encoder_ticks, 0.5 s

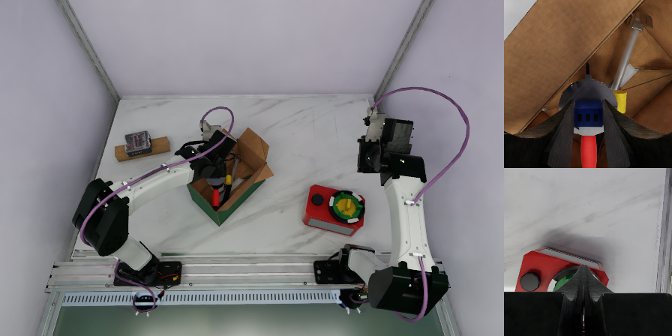R joints -10 60 64 -51 -7 -7, 271 -335 233, 69 0 -72, 1 -100 0, 0. L joints -42 90 65 -34 -26 -36, 310 108 130, 64 2 -77, 3 -100 -1, 30. Camera -184 -6 960, 51 -1 -86, -1 -100 0
1937,2733,2778,1473,1972,1967,0,1574,3068,2789,1658,1751,1642,30

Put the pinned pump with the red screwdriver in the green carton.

1937,2733,2778,1473,1972,1967,0,1572,3066,2778,1661,1756,1651,0
